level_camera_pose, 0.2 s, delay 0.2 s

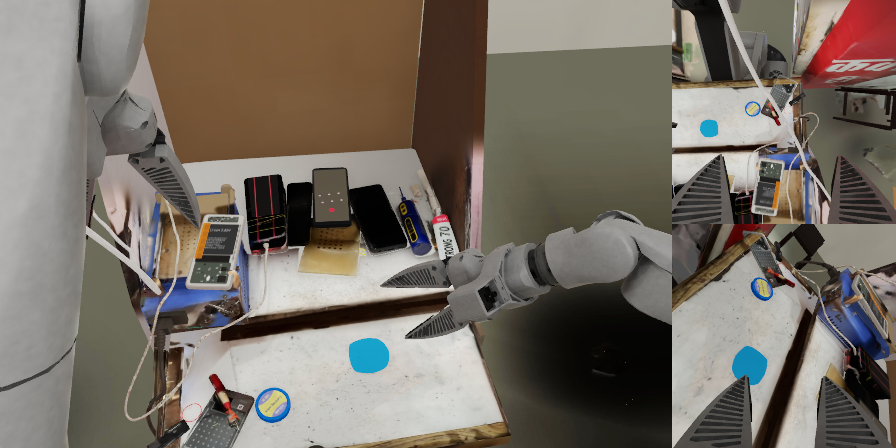R 86 777 550, -70 68 23, -41 -64 65, 79. L -242 503 481, 3 100 -2, -99 3 -10, 119. Camera 906, -2 73 69, 100 2 0
R522694388430568523459436565079 L440626370503600498401503490119

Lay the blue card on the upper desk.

R517692390440580510433443548080
